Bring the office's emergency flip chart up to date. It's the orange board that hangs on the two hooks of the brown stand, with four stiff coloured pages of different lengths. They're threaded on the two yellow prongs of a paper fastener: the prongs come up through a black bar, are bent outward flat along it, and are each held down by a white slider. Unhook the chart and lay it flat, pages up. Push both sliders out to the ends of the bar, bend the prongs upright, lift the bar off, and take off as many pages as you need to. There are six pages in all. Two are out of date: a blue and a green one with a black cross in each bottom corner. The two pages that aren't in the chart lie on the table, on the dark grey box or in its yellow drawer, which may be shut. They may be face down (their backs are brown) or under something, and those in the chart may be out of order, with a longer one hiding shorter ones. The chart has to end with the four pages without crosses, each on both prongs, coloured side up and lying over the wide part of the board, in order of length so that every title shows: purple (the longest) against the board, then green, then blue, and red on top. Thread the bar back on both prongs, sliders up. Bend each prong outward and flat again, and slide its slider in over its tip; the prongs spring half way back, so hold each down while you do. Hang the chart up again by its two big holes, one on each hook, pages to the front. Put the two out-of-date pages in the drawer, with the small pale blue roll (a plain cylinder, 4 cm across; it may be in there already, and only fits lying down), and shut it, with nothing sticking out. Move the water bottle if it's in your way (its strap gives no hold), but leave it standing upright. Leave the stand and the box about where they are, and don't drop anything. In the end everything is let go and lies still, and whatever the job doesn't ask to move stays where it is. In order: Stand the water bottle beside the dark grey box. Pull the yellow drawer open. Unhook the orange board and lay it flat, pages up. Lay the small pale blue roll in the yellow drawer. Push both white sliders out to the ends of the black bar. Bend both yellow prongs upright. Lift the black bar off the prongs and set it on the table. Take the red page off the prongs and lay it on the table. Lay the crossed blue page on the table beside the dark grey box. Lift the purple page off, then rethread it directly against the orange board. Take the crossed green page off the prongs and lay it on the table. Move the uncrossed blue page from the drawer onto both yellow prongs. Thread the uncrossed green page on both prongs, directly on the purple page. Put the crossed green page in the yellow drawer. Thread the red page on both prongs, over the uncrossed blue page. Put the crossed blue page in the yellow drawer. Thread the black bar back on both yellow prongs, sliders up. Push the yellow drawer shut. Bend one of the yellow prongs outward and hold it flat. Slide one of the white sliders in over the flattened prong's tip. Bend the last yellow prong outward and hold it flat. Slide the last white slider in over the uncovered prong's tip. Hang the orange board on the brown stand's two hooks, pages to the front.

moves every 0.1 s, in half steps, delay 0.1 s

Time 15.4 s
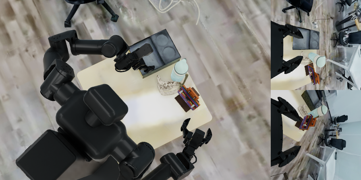C579 R589947298539558572588499453105e494898207 L521937381551582527547499412081e411888378

L439542504498500507500e447496489
L452538504498500507500e461500487
L457544501497500506500
L457556504
L450570502497500506500
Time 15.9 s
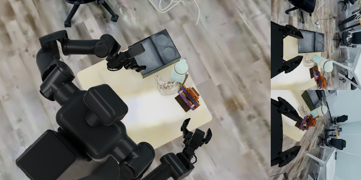C579 R589947298539558572588499453105e494898207 L509947383549584525546500411080e401886377

L465550497497502506500
L466550501498500507500
L464560503
L456570499498500507500
L455572498498502507500
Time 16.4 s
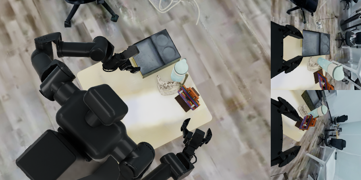C579 R589947298539558572588499453105e494898207 L502960384547585524546500411080e394885374

L457570501
L456566499497500506500
L469544496497500506500
L475536499e492508486
L477536499e492508486
